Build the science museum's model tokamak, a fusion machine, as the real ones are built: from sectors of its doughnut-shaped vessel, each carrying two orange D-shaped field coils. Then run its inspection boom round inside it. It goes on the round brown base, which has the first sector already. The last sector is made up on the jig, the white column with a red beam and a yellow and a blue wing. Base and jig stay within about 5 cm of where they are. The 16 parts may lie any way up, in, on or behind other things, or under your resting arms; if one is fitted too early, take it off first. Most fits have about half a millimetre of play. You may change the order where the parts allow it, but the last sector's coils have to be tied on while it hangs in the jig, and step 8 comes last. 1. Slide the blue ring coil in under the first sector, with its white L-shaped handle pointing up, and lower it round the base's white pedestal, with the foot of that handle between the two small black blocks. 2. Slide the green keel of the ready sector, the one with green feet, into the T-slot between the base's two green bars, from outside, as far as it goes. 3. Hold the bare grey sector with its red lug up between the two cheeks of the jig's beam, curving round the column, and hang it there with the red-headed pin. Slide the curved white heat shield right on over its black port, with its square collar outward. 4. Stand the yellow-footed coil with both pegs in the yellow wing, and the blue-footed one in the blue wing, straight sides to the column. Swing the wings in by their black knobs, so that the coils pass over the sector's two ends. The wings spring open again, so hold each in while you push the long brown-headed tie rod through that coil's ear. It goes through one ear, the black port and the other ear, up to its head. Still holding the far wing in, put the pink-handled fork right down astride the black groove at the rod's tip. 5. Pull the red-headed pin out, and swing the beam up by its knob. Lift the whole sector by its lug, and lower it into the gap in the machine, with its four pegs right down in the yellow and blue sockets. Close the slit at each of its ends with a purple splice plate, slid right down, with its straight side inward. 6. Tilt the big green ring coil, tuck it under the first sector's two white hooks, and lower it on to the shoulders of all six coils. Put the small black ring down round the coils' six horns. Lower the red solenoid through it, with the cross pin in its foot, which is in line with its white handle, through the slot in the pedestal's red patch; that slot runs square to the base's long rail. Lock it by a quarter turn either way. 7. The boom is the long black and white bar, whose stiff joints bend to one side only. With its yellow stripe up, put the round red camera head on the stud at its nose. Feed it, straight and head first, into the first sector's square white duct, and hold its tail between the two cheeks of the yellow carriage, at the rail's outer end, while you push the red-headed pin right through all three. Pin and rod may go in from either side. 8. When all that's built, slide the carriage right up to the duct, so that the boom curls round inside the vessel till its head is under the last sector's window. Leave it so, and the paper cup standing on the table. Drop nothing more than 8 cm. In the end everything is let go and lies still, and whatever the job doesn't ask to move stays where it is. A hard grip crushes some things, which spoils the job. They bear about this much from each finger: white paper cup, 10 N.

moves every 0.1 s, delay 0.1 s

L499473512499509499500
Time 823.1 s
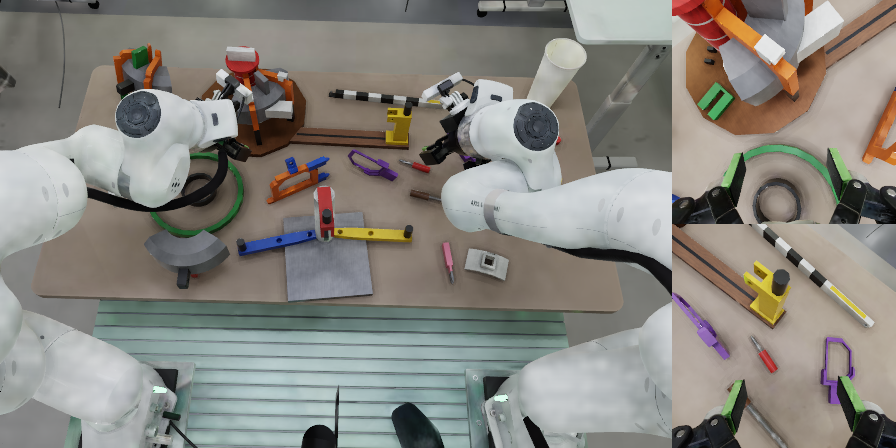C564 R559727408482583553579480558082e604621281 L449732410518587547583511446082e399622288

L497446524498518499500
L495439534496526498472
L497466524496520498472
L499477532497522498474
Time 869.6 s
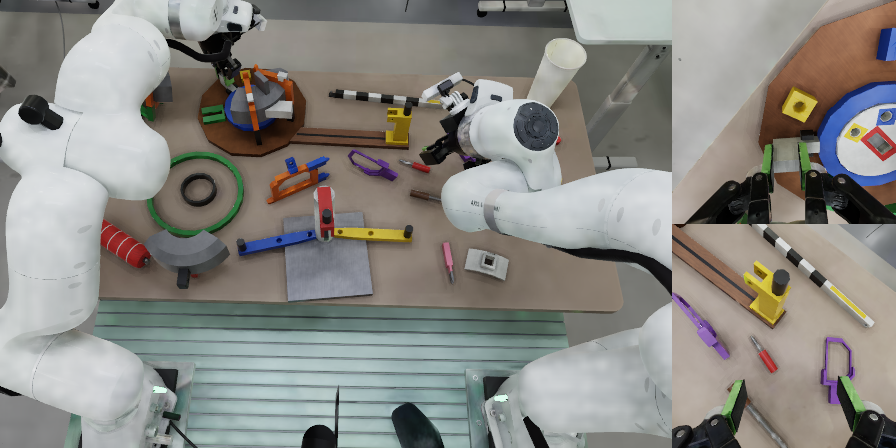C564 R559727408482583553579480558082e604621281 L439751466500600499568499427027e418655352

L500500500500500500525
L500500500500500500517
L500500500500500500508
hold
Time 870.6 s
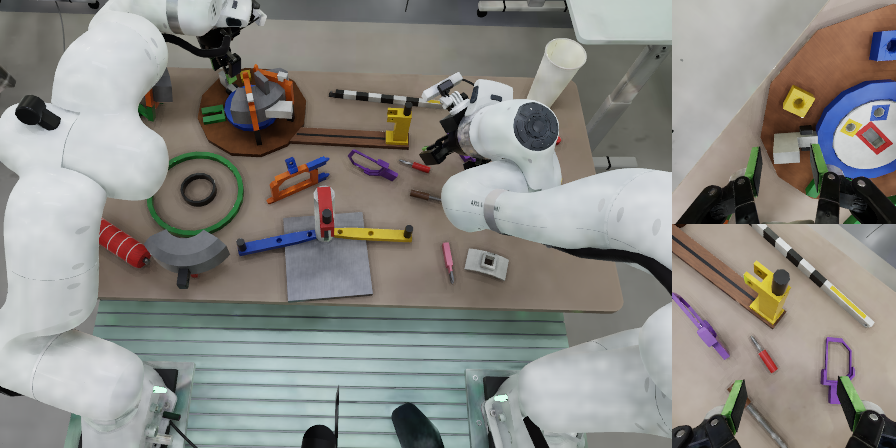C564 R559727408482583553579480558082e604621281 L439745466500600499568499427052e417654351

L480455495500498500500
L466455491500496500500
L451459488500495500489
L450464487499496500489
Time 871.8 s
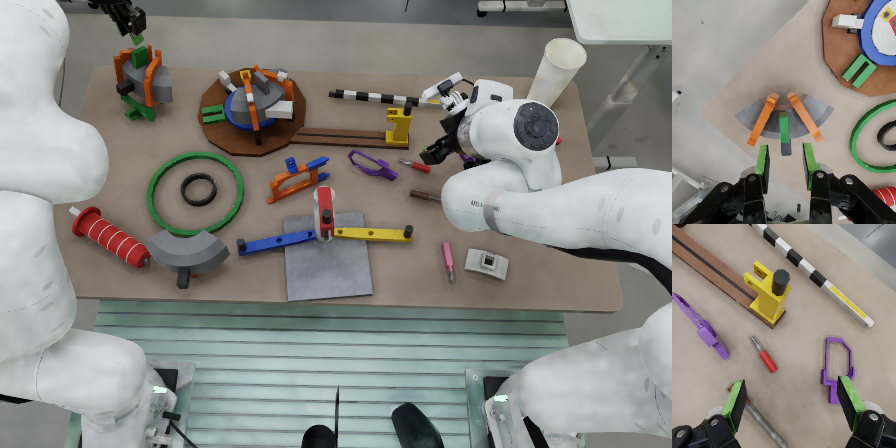C564 R559727408482583553579480558082e604621281 L398709458500600500577500437037e404639338

hold
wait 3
L500511499
L500521499
L499525500
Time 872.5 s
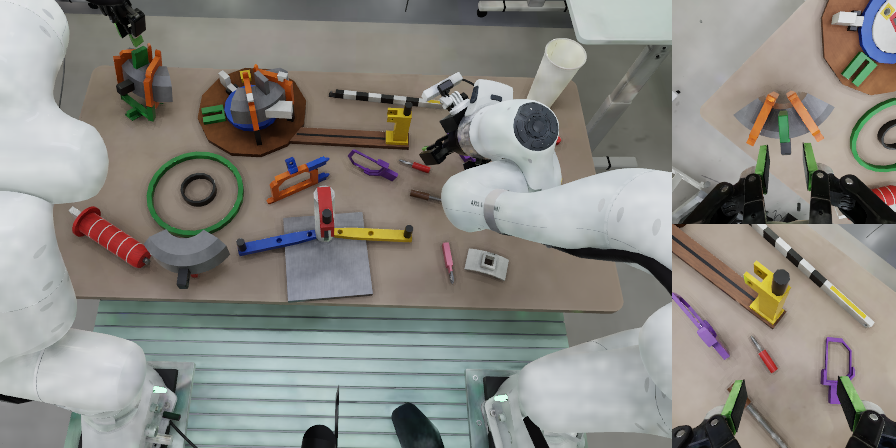C564 R559727408482583553579480558082e604621281 L398712457500600499577500437037e404639338

L500514500
L500508499
L501509499
L501512500
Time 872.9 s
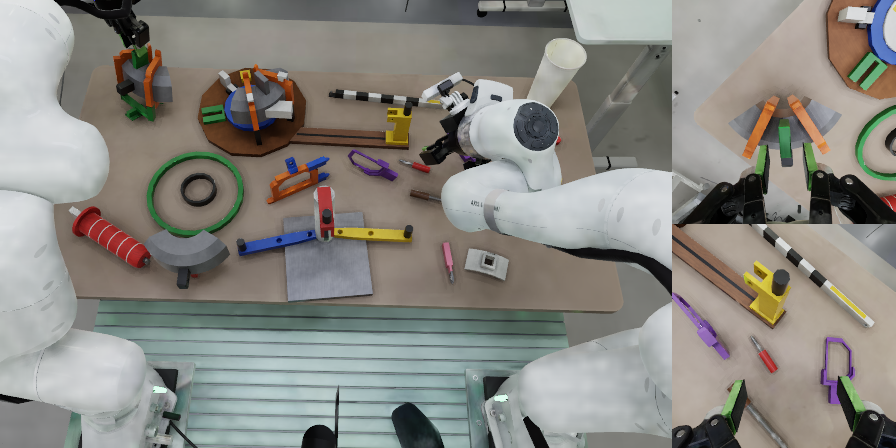C564 R559727408482583553579480558082e604621281 L397718457499600499577500437037e404639338

L501510501
L501507500
L501504500
L501505500
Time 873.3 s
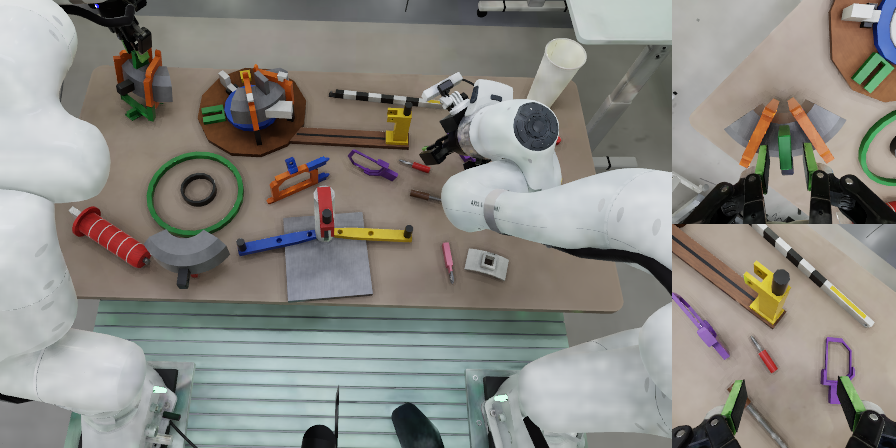C564 R559727408482583553579480558082e604621281 L397722457499600499577500437037e404639339

L501506500
L501508500
L501505501
hold
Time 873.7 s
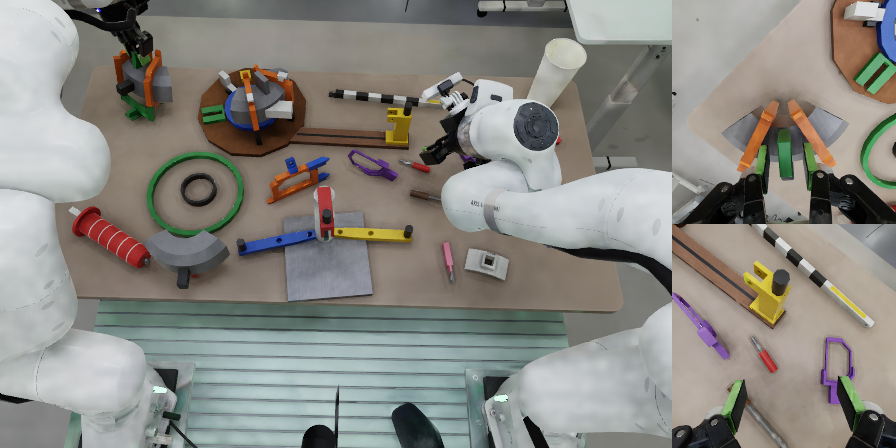C564 R559727408482583553579480558082e604621281 L397724457499600499577500437037e404640339

hold
L501500500500500499462
L501500500500500499462
L500500500500500499466
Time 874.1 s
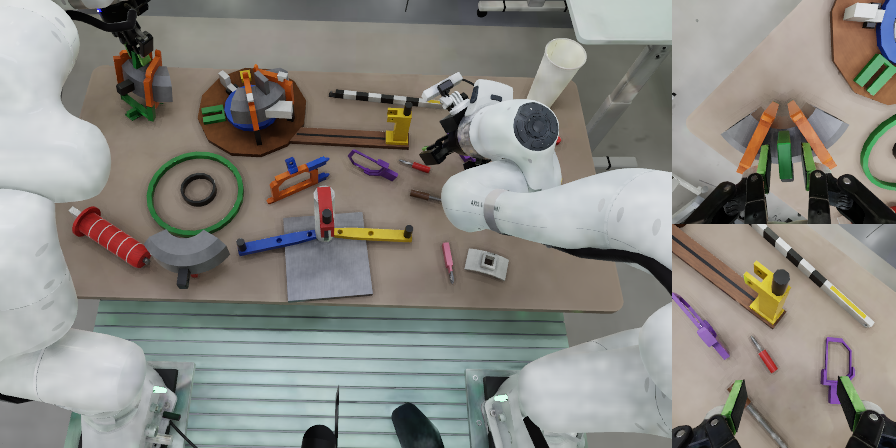C564 R559727408482583553579480558082e604621281 L398724457500600499577500437029e404640339

L500500500500500500476
L500500500500500500485
L500500500500500500486
L500500500500499500486
hold
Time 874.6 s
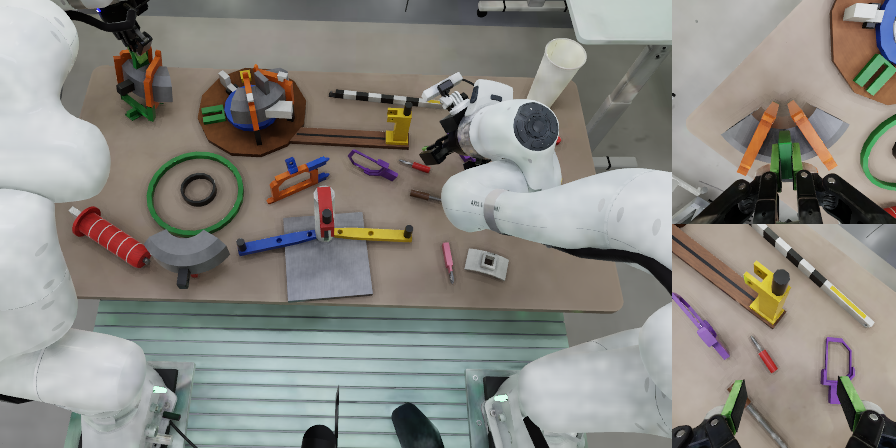C564 R559727408482583553579480558082e604621281 L397724457500600499577499437014e404640339

hold
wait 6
L500493500
L500486500
L501475499500501500490
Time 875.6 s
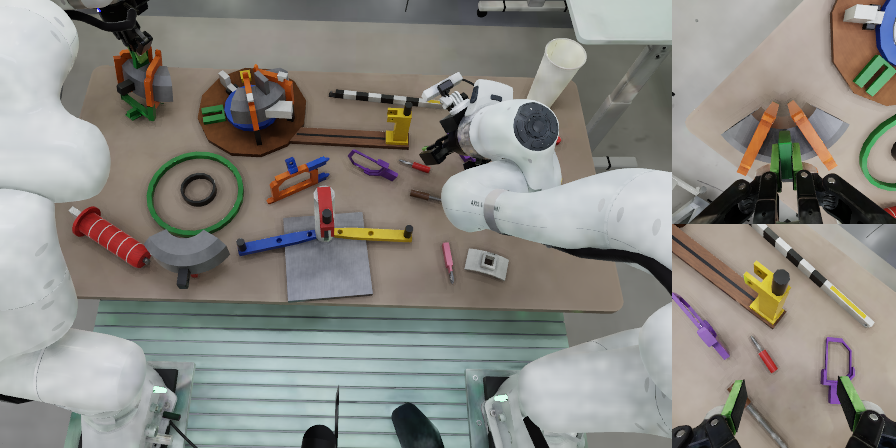C564 R559727408482583553579480558082e604621281 L398723457500600499578499437014e404639339

L502469497500502499490
L519481488503514496490
L536495480505524492490
L550507472507529489490
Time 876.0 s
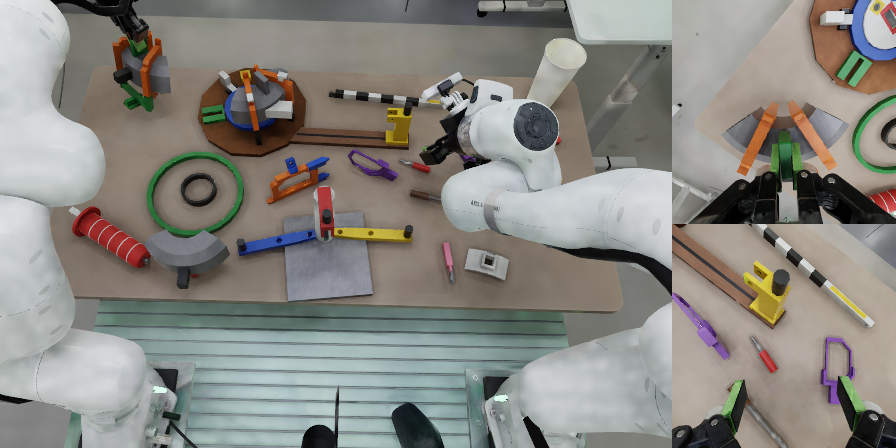C564 R559727408482583553579480558082e604621281 L403714455504600501568498427014e404637335

L550506471508531488490
L542503476507526490490
L534502480505521491490
L520501489503514495490
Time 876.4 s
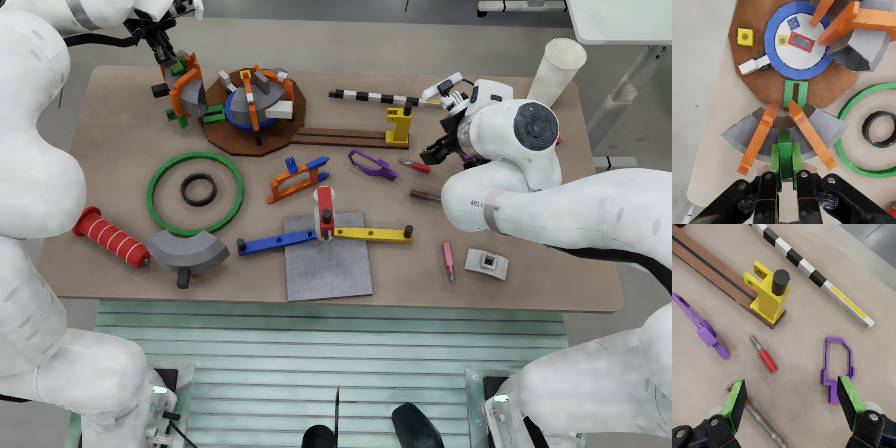C564 R559727408482583553579480558082e604621281 L423717444520598505533498406014e404630323

L514500493502509496490
L505499497502504498490
L502498499
L498499500
